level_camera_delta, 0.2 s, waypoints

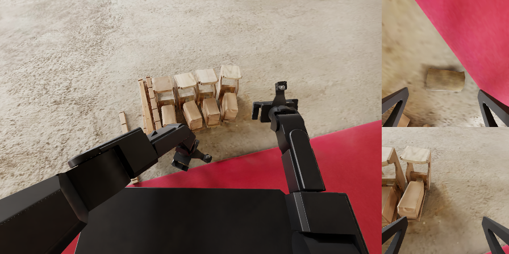R 300 513 389, 8 54 84, 99 -14 -1, 99. L -13 718 244, 0 100 -2, -38 -2 -93, 93. Base. Camera 762, 1 87 49, 100 -1 0

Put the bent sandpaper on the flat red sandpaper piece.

R500500500500500500500 L499505500501497500500 B500500500
